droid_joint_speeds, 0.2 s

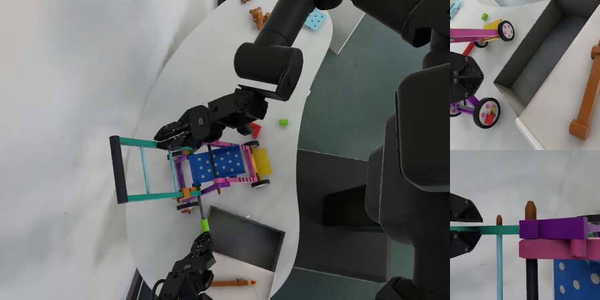R joints -64 -45 75 -122 87 -23 57, 520 9 261, 80 35 -49, -40 92 0, 12. L joints 43 156 -8 -112 -75 17 37, 367 206 162, -6 -58 -81, 86 38 -33, 0. Camera 329 160 963, 5 -23 -97, -98 -21 0

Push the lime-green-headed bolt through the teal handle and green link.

[0.00, 0.00, 0.00, 0.00, 0.00, 0.00, 0.00, 1.00, 0.02, 0.05, 0.06, 0.01, 0.06, -0.03, -0.01, 1.00]
